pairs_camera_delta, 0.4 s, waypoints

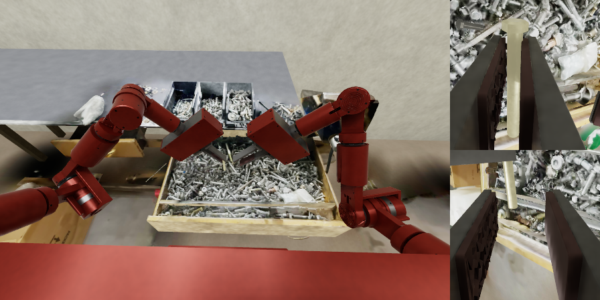R 45 29 539, -70 42 58, 71 46 53, 22. L -11 26 581, 62 47 63, 78 -47 -42, 6. Base. Head 0 52. Camera 485, -1 -61 -79

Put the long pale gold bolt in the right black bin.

R: position x=-5 y=+1 z=-4 rotation rx=-0.1 ry=+0.1 rz=-0.1 | L: position x=+4 y=+0 z=-5 rotation rx=+0.6 ry=+3.2 rz=+0.8 grip=-6 | base forward=+0 left=+0 turn_left=+0.0
